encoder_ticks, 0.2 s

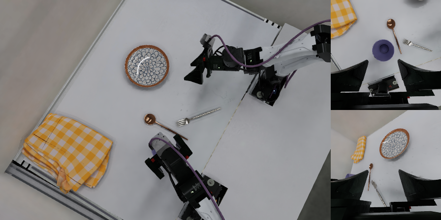R joints 32 65 24 23 10 39, 306 -120 143, 88 36 -32, 13 -81 -57, 96. L joints -24 50 48 -47 -3 -4, 214 217 174, 61 -21 -76, -33 -95 0, 96. Camera 201 229 1224, 10 -14 -98, -86 -51 -1
2410,2791,2317,2315,2157,2495,96,1773,2622,2592,1515,2013,2004,96

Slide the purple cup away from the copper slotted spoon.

2410,2791,2317,2315,2157,2495,96,1772,2624,2554,1554,2014,2004,96
